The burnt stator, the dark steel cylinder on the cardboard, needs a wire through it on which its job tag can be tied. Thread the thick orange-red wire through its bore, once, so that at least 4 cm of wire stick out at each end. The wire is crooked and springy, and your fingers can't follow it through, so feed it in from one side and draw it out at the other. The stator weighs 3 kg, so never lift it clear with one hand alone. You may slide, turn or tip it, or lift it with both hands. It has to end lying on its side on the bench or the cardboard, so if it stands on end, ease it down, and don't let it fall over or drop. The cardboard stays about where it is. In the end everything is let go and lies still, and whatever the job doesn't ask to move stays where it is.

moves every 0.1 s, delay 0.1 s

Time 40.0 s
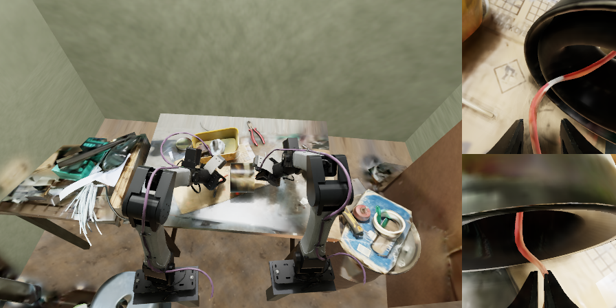C555 R529723376431571513517498599004 L491723377565569532563475426027

L483476492
R505501500 L480462490
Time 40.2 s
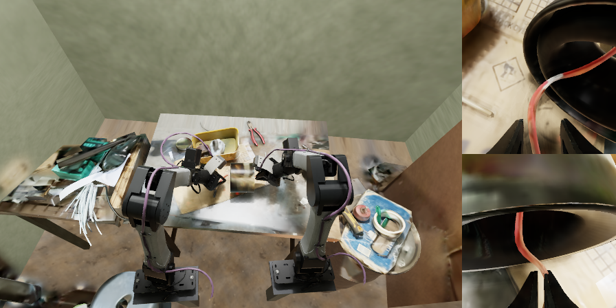C555 R529723376431571513517498599004 L490723376565570531563474427027

R510502500 L479451491
R511502500 L486459491502503499500
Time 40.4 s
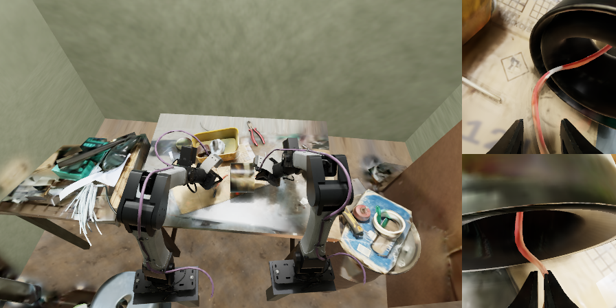C555 R529723376431571513517499599004 L486717376564570532564474428027

R511504500 L488461489501504499500
R512505500 L488462486499503500500
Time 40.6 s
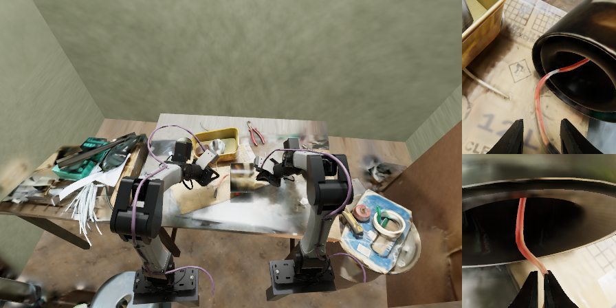C555 R530724375431572513517499599004 L484710376564569533564475427027

R510504500 L488463487
R510507500 L493471490
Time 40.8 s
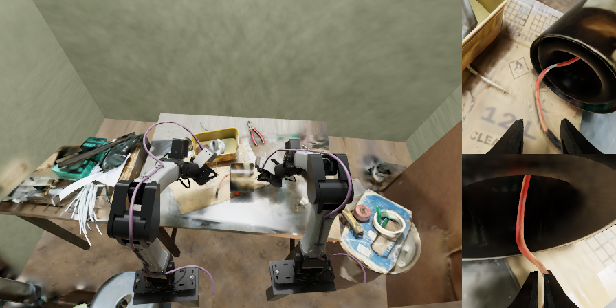C555 R531725375432572513517499599004 L482706375564570532564474428027

R509509500 L497484491501503499500
R507507500 L499494492
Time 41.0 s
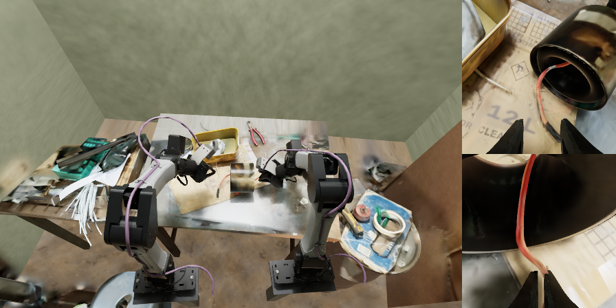C555 R533726375432572512517499599004 L481701374564569533564475427027

R505503501 L499495494
R503499501 L499494496
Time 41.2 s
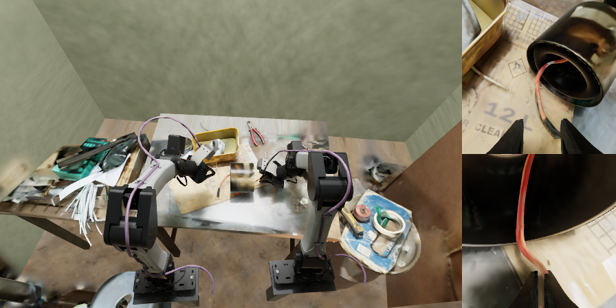C555 R533728375432572512517500599004 L481702373564570531563474427027

R502499501 L500494497
R503499501502500501525 L500494498
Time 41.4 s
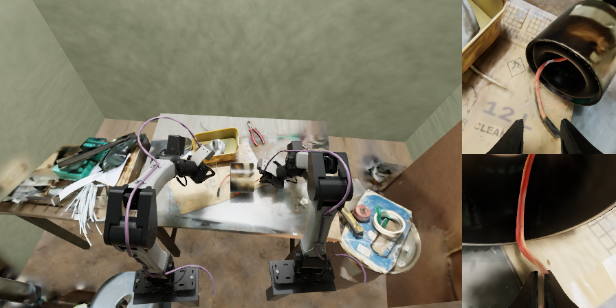C555 R533728375432572512517500599004 L481702373565570531563474427027

R503498501502500501525 L500495498
R503498500501500501518 L500497498
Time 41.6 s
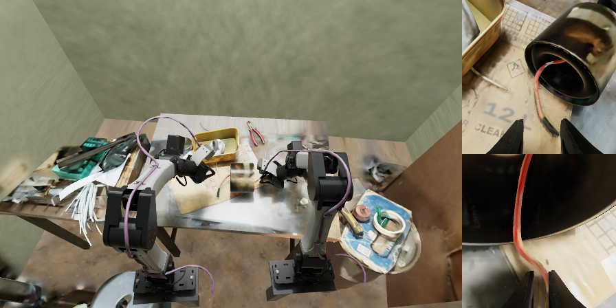C555 R534728375432572512517499599018 L481700373565569531562475426027

R501498499
R506488498 L500502499
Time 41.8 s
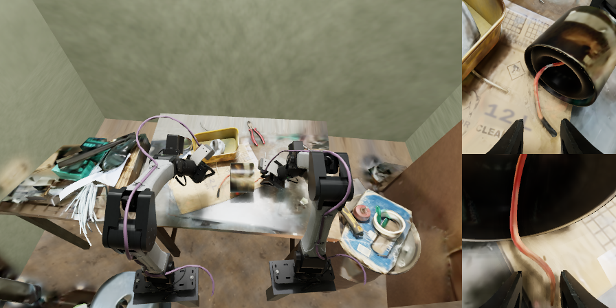C555 R534728376432572513517499599027 L481699373566568532562475426027

R512479496 L500503499
R516468496 L500503499
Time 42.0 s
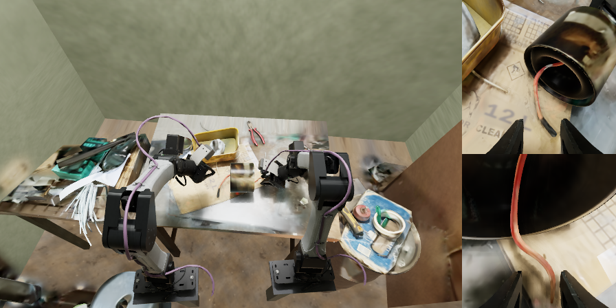C555 R535728375432572512517499599027 L481699373566568532562475425027

R514460498 L500503499
R509458499502498501500 L500502499
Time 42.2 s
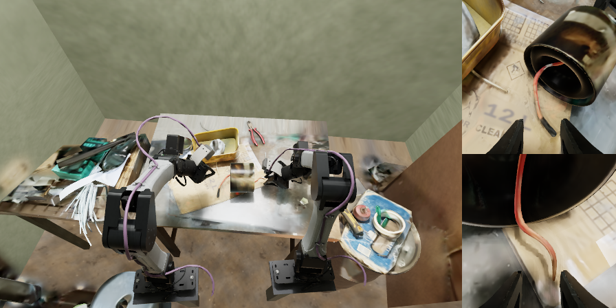C555 R539726375432572512518500598027 L481700372566568532562475426027

R505463497501498502500
R503470495
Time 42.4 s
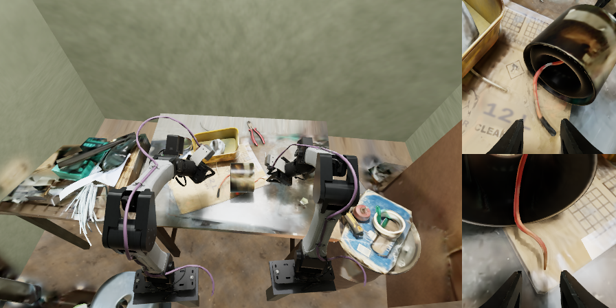C555 R541721376432572513518498598027 L481700372566569531562475426027

R503474494
R502475496
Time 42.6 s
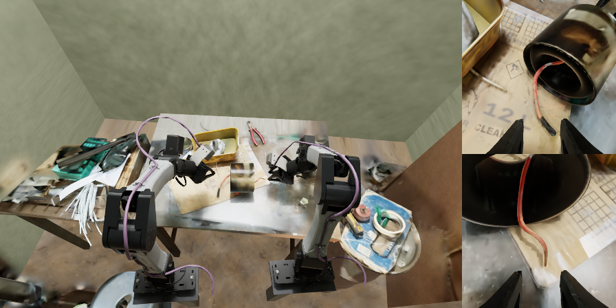C555 R541718375432572512517500599027 L481700372566569531562475426027

R501475498
R501475500
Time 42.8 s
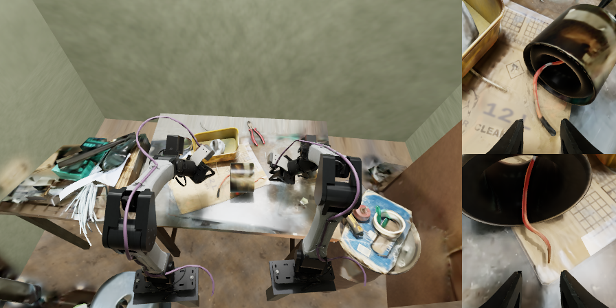C555 R542717374431572511517501599027 L481700372566569531562475426027

R501476500
R501476500
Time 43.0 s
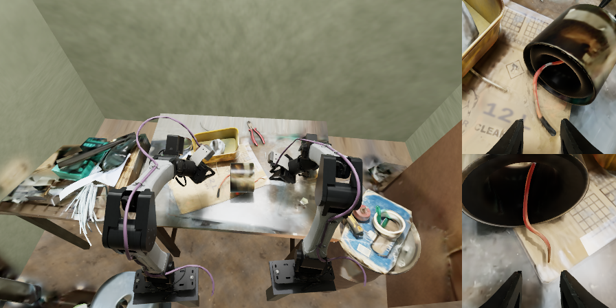C555 R542715374431572511517501599027 L481700372566569531562475426027

R501478499
R500481499
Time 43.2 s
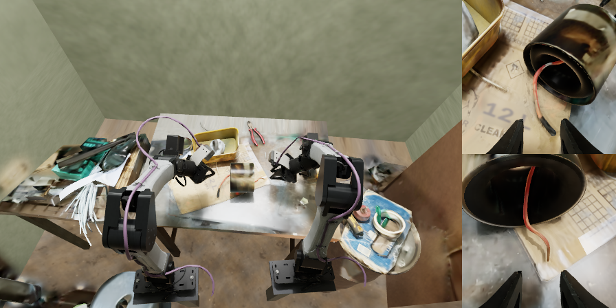C555 R543714374431572511517501599027 L481700372566569531562475426027

R499483500
R499485501
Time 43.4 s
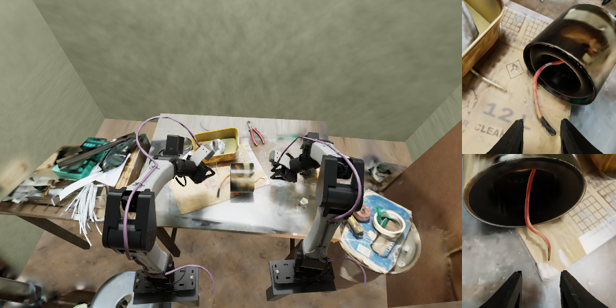C555 R543713374431572511517501599027 L481700372566569531562475426027

R499485501
R499485502
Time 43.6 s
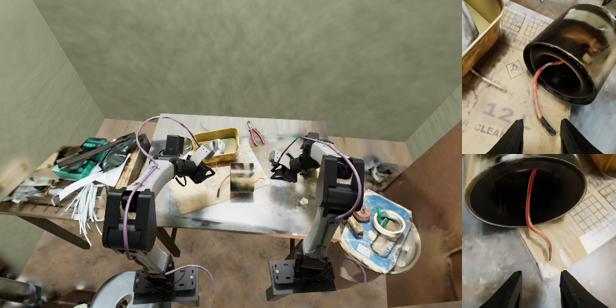C555 R543713374431572511517501599027 L481700372566569531562475426027

R499487502
R499491501
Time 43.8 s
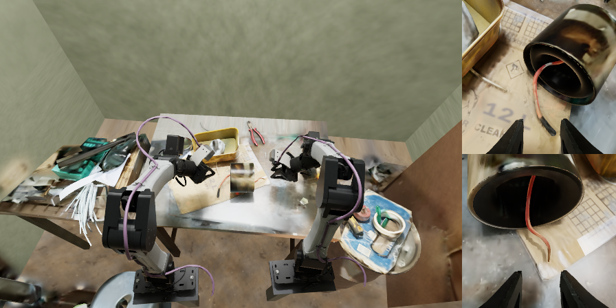C555 R543711374431571512516500599027 L481700372566569531562475426027

R499497499
hold
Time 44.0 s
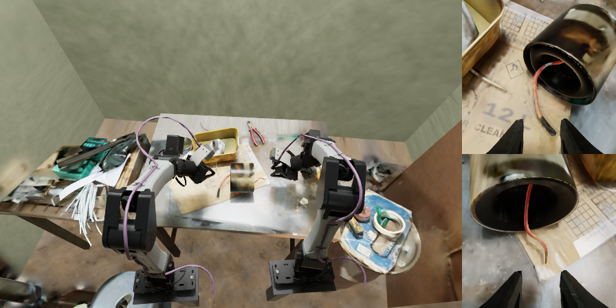C555 R543709375431571512516499599027 L481700372566569531562475426027

hold
hold
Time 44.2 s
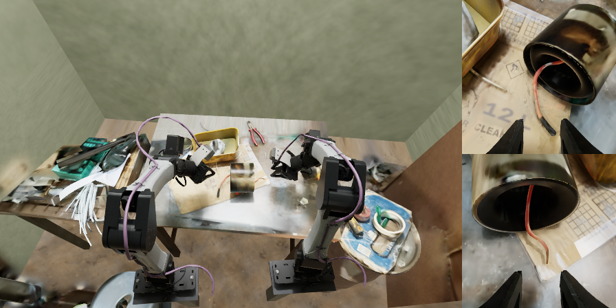C555 R543709374431571512516499599027 L481700372566569531562475426027

hold
hold
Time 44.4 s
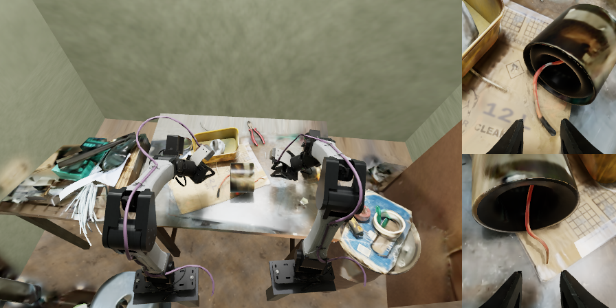C555 R543709374431571512516499599027 L481700372566569531562475426027

hold
hold
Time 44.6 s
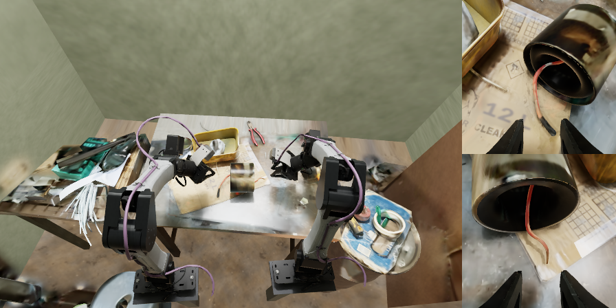C555 R543709374431571512516499599027 L481700372566569531562475426027

hold
hold
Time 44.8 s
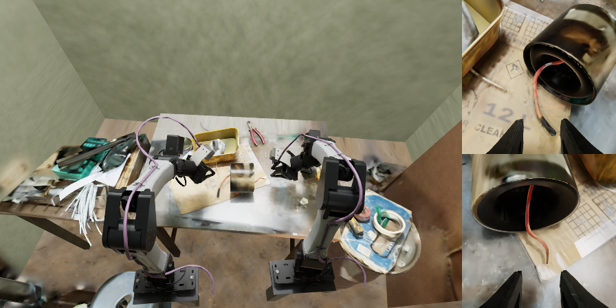C555 R543709374431571512516499599027 L481700372566569531562475426027

hold
hold
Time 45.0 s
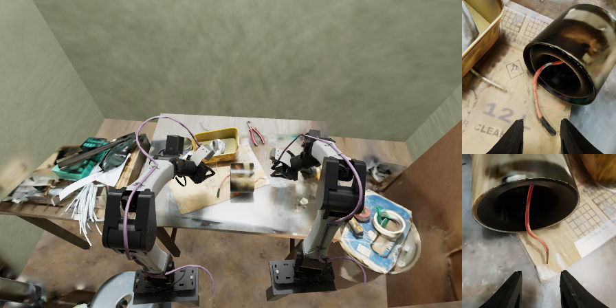C555 R543709374431571512516499599027 L481700372566569531562475426027

hold
hold
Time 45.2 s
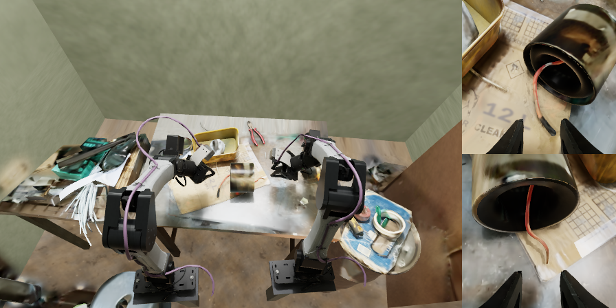C555 R543709374431571512516499599027 L481700372566569531562475426027

done
